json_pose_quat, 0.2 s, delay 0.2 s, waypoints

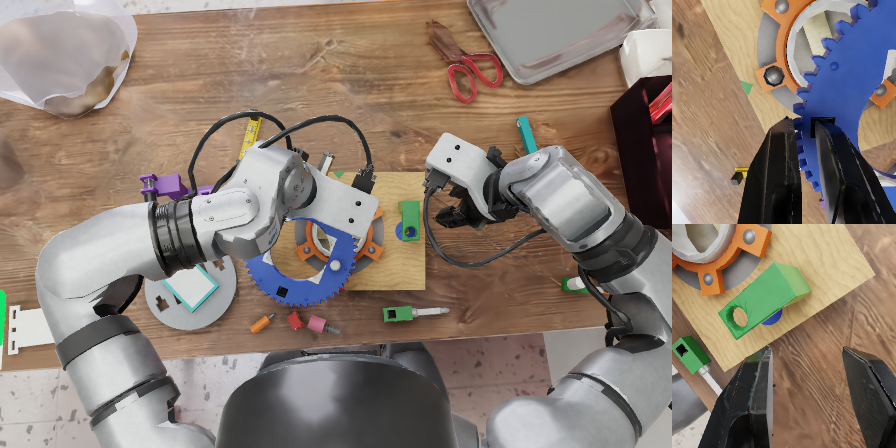R 275 -149 129, 13 36 -92, 80 -59 -11, 37. L 288 22 147, 15 -23 -96, -87 43 -24, 12. Camera 106 9 737, 24 -1 -97, -5 -100 0
{"right": {"position": [0.275, -0.149, 0.129], "rotation": [0.134, -0.881, -0.432, -0.141], "gripper": 0.037}, "left": {"position": [0.288, 0.022, 0.147], "rotation": [0.004, -0.516, 0.845, -0.142], "gripper": 0.012}}

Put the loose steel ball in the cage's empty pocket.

{"right": {"position": [0.271, -0.197, 0.131], "rotation": [0.162, -0.920, -0.311, -0.176], "gripper": 0.038}, "left": {"position": [0.314, -0.011, 0.136], "rotation": [0.021, -0.574, 0.806, -0.144], "gripper": 0.000}}
